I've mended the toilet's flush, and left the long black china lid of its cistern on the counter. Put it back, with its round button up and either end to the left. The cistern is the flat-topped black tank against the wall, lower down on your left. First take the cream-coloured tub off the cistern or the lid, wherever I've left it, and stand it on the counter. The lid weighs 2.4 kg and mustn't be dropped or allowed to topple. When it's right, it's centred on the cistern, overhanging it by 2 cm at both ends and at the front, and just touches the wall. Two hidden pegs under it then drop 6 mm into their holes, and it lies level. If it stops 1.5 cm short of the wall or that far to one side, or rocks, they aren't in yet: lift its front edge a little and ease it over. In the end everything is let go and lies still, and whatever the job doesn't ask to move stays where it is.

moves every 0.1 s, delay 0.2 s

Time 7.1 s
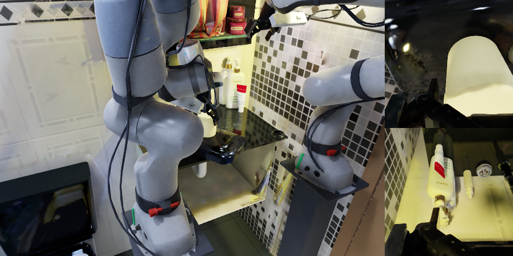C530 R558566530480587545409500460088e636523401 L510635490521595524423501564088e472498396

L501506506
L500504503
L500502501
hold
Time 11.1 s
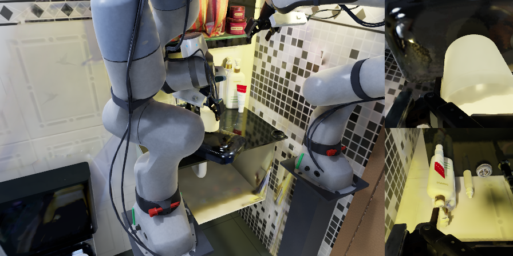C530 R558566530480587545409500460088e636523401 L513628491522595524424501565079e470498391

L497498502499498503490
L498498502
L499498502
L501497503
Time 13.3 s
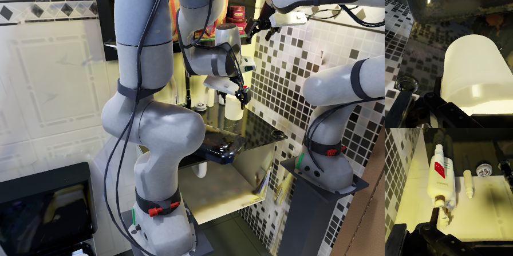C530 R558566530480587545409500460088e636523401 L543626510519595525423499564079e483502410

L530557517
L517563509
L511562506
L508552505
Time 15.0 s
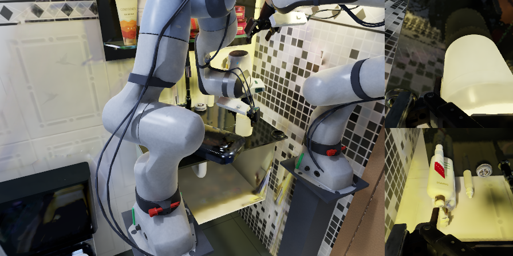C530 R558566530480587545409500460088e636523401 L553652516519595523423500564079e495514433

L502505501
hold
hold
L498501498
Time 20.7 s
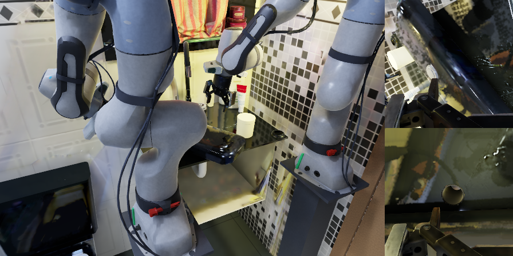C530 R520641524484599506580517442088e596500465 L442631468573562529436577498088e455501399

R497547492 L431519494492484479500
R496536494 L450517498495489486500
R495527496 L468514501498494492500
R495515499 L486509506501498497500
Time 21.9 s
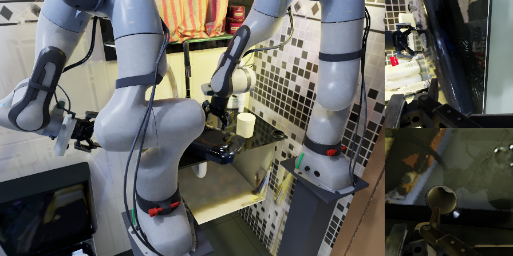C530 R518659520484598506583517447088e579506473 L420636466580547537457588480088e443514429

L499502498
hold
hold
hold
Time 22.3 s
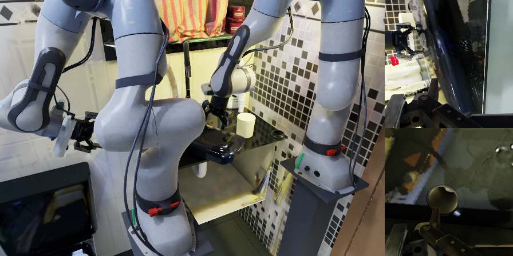C530 R518659520484598506583517446088e579506473 L420636465580547538458588480088e442514429

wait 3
R495501493
R491503486
R486503477500503500500
R482502470500507500500
R479501465500510500500
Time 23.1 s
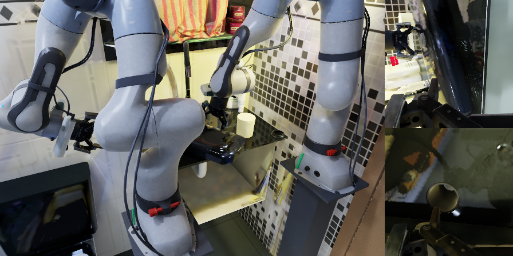C530 R516659518484598506583517447088e578506472 L420636465580547538458588480088e442514429

R478500463500511500500
R475500460500512500500
R472499458500513500500
R469500457501513499500
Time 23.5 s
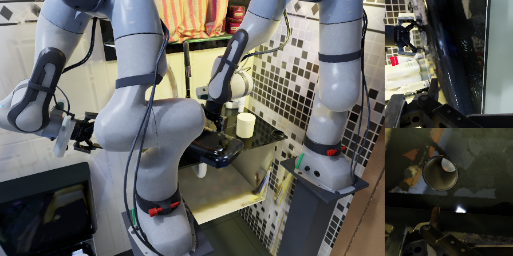C530 R510660509483598507576517438088e575507468 L420636465580547538458588480088e442514429

R467500458501512499500
R464500459501512499500
R465501463500511499500
R473501472500508498500
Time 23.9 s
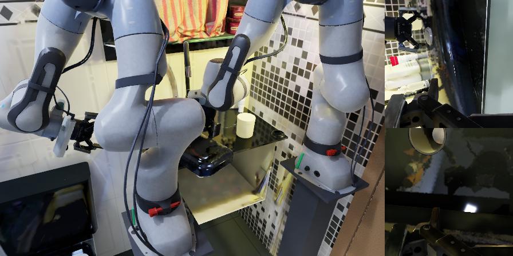C530 R502659498484598510567518428088e572507461 L420636465580547538458588480088e442514429

R476501478500507497500
R480501483501506497500
R482501485501506497500
R483500485501505498500
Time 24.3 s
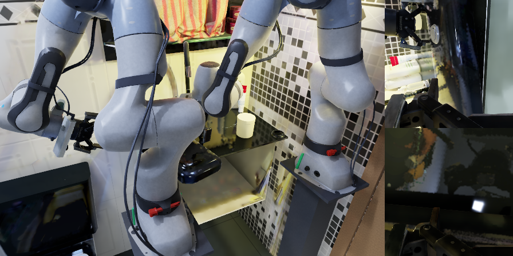C530 R494659491484598510560518422088e568509456 L420636465580547538458588480088e442514429

R487500488501503498500
R488500489501503498500
R489500491501502498500
R489500490501503497500
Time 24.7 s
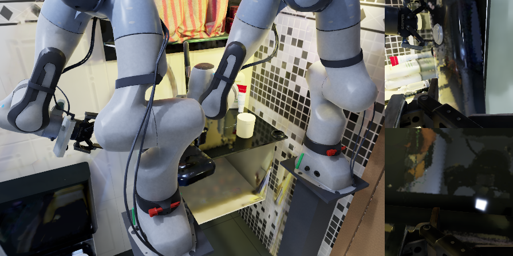C530 R491660488485598511556518419088e567510453 L420636465580547538458588480088e442514429

R488499490501503497500
R488499490501503498500
R488499490501502498500
R491499492
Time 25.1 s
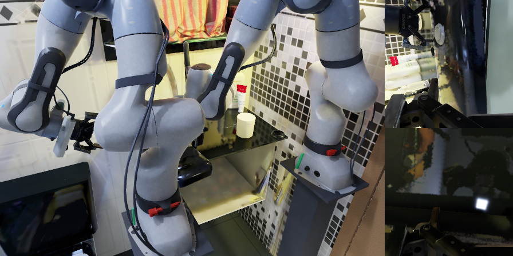C530 R489660486486598511554517417088e566511452 L420636465580547538458588480088e442514429

R493499494
R495499495
R496499496
R496499496
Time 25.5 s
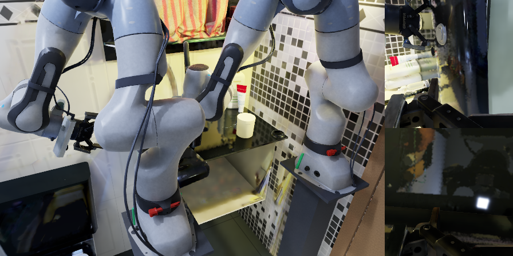C530 R488660485486598511553517417088e565511451 L420636465580547538458588480088e442514429

R496499496
R496499496
R496499496
R489499490502502498500
R483499484502504498500
R482499484502504498500
R480499483502504498500
R481499485502504498500
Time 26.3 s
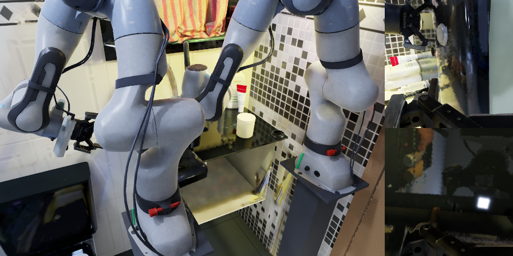C530 R485660483486598511550517415088e564512450 L420636465580547537457588480088e442514429

R484500487502504498500
R486500489502503498500
R489499492502502498500
R490499493502502498500
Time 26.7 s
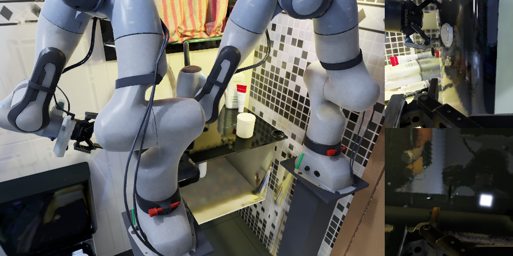C530 R481660480486598512547517413088e563513448 L420636465580547537457588480088e442514429

R490498493502502498500
R489498493502502498500
R488498492502502498500
R489499493502501498500
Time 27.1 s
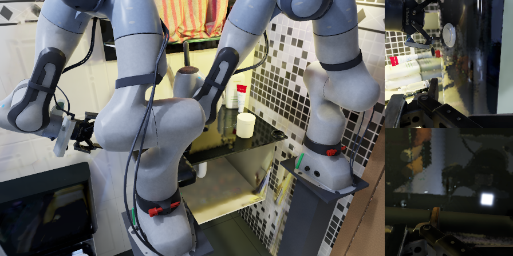C530 R479660478487598512545516412088e562514447 L420636465580547537457588480088e442514429

R491499495503501498500
R494499497503500498500
R496499498503500498500
R496499498503500498500
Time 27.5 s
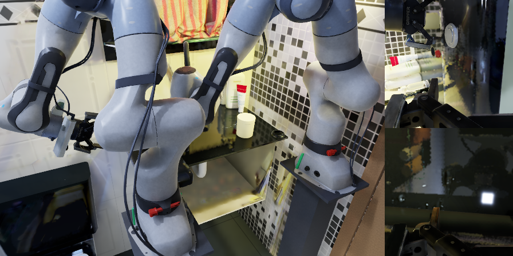C530 R478660477487598512543516411088e561514446 L420636465580547537458588480088e442514429

R497499498502500498500
R497499498
R497499499
R497499499
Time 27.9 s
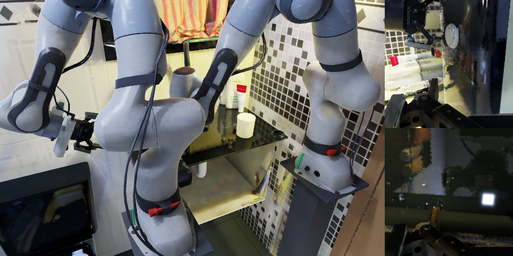C530 R477660477488598512543516411088e561514445 L420636465580547537458588480088e442514429

R497499499
R509497505 L502509499503500494500
R520495510 L504518498506499487500
R531486515 L504528497509499482500
R541477520 L501539495511500480500
R538474515 L496539495509500484500
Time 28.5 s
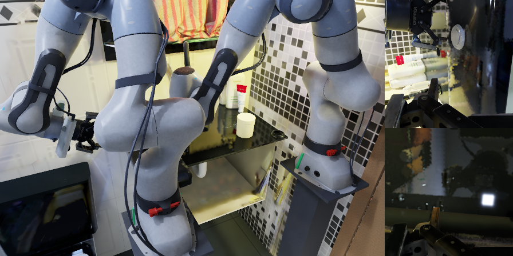C530 R479660478489598513544517412088e562513446 L423636465583539540465592483088e439518432

R541467511 L495539496509501485500
R544464508 L496536498509501485500
R543468506 L497530500509501486500
R547467505 L498530500510500485500
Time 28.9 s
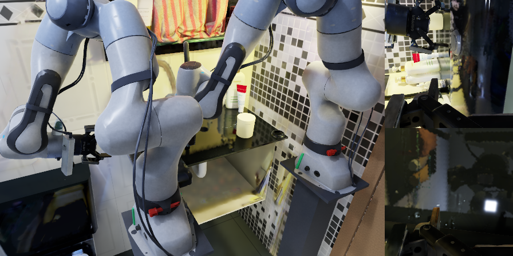C530 R486654485489598516545519413088e569509449 L424645463588523542480597488088e428530438

R550467505497501499500 L498532499511499483500
R547471503496501499500 L498529499511499484500
R546472501495501500500 L506524503509499489500
R544473499495501500500 L514518508507499493500
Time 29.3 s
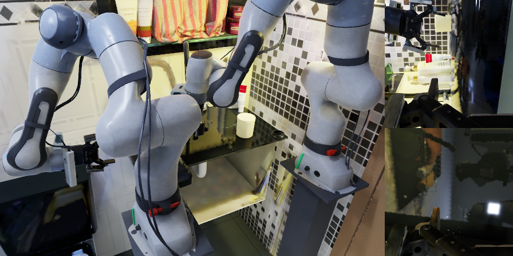C530 R495646491489598518545521413088e581503455 L425651463590508543494600494088e420542441

R539478497496501500500 L525511515505499496500
R533481497496501500500 L532506519505499498500
R525487495496501500500 L527505515504499499500e505498504
R519492494497501500500 L529505513503499500500e506495503
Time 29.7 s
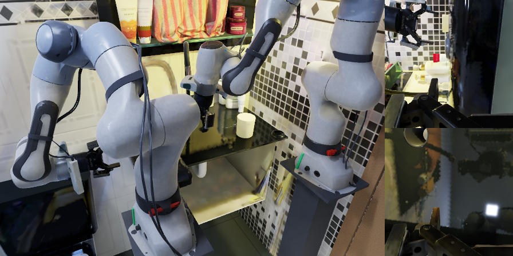C530 R503640492489598516545520413088e593500463 L429654466590501543500600497088e417548443

R516496494 L527504511503498501500
R514499494 L525502511503497501500
R514499495 L520502509503497501500
R513499495 L519502508503497501500
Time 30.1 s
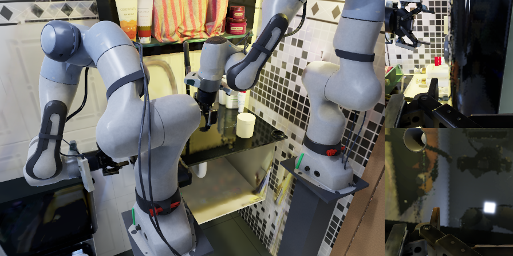C530 R504638492488598515544518412088e598499465 L436655469591500542501600498088e419548444

R512498495 L517503507503498501500
R508497496 L516503507502498501500
R505496498 L515503507502498502500
R502497499 L514503506502498502500
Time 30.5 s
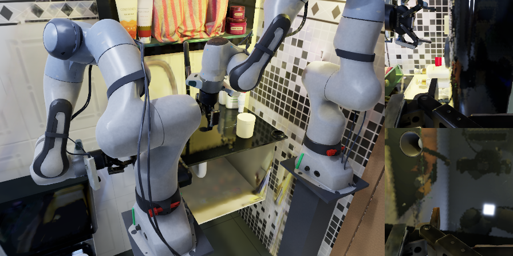C530 R507639491489598515544518412088e600499466 L440655471591499542502600498088e421547445

L514502506503498502500
L514502506503497501500
R498502501 L511503505503497501500
R498503502 L509503504503497501500
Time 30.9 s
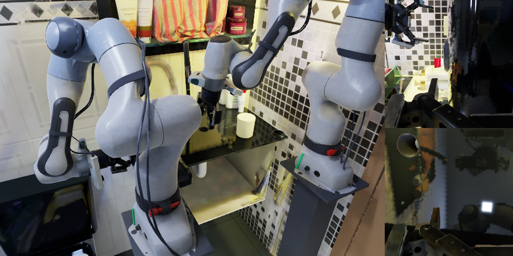C530 R508637491488598513544517412088e603499468 L443655472591500542501600498088e422546446

R498503502 L507503503503498501500
R498503502 L506503502503498502500
R498503502 L505503502503498502500
R498503502 L505503502502498502500
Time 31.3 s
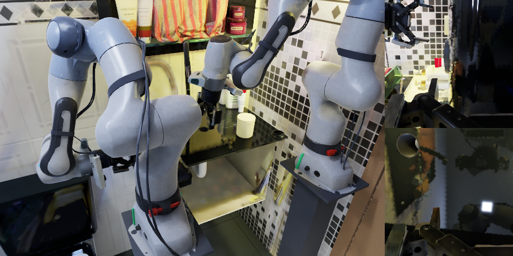C530 R508637491488598513544517412088e603499468 L444655472591500542502600498088e423545446

R498503501 L505502502
R498502501 L503501501
R497501501
R496500501
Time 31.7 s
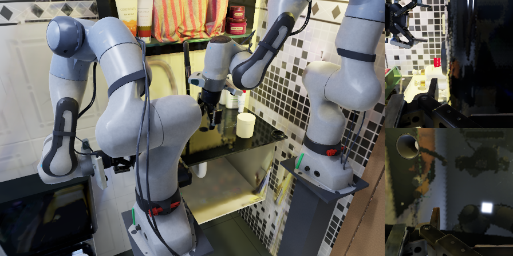C530 R508638491489599514544517412088e602499467 L445656473590500543500600499088e423545446

R496499500
R496499500
R498499500
hold
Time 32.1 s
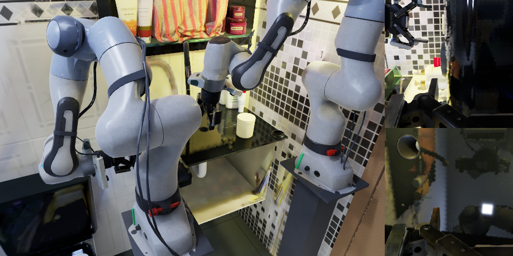C530 R508638491489598514544517412088e601499467 L445656473590501544500600500088e423545446

hold
hold
hold
L499500500500500499460
L499500500500500499460
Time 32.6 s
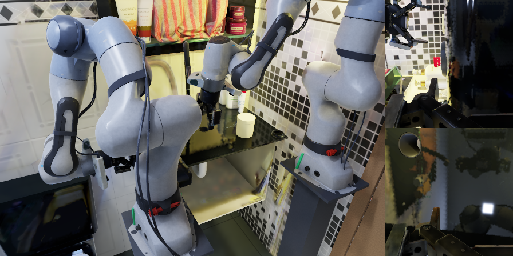C530 R507638491489598514544518412088e601499467 L445656473590501544500600500088e423545446

L500500500500500499460
L500500501500500499460
L501500501500500499460
L501500501500500499460
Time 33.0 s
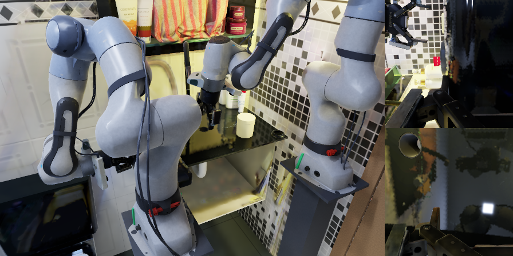C530 R507638491489598514544518412088e601499467 L445656473590501544500600499065e423545446

L501500501500500499460
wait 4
L501497501
L501494501
L501488501
L501482501
L501474501
L501466501
L501458501
L501450501
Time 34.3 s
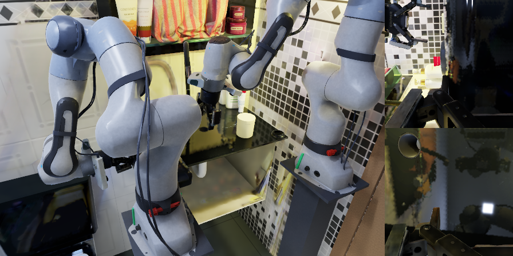C530 R508638491489598514544517412088e601499467 L445656473590501544499600499065e423544445

L501451501
L501452500501501497490
L502454500502501496490
L503457499502501495490
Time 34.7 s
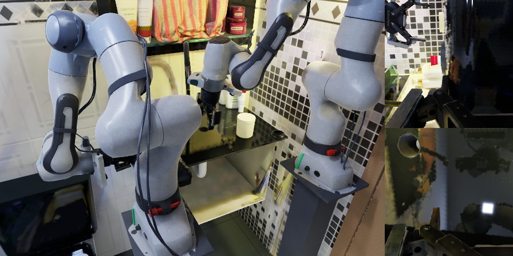C530 R508638491489598514544517412088e601499467 L444654473589505545496600498064e424541444

L504458499502502494490
L504459499502502494490
L504459499503502494490
L504462500503502494490
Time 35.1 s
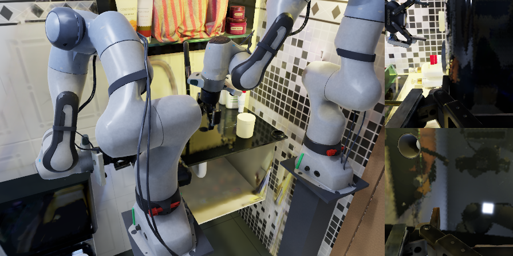C530 R508638491489598514544517412088e601499467 L444653473589506545495600497064e425539444

L503464502504501494490
L502470505505500495490
L501476506505500495490
L500481505505500496490
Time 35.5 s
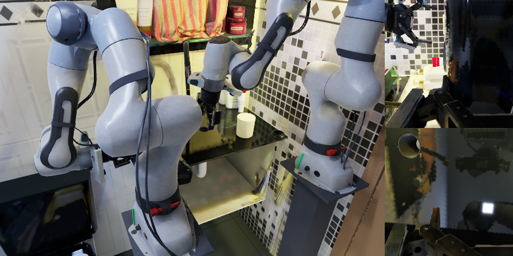C530 R508638491489598514544517412088e601499467 L445648472590505544497600496063e427536443

L500488504503500497490
L499495502
L498500501
L498502500
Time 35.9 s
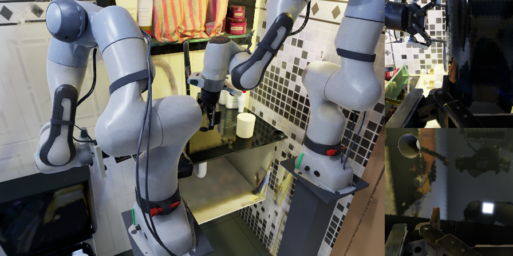C530 R508638491489598514544517412088e601499467 L445643473590500544500600499063e427534442

L498502500
L483502498500494500490
L468502496500489500490
L457502495500484500490
L448502495501480500490
L443503497501478499490
